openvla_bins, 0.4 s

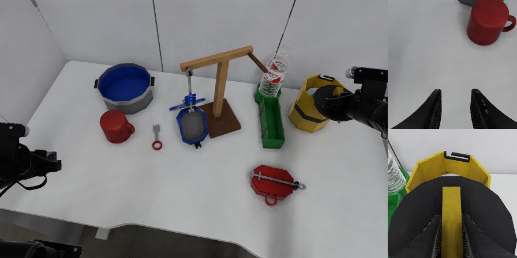R 390 -77 655, 9 -30 95, 99 11 -6, 16. L -341 63 568, 3 -10 100, 100 5 -2, 26. Camera 716, 0 -53 -85

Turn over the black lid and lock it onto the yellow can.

134 92 157 131 115 135 0 128 128 128 128 128 128 67
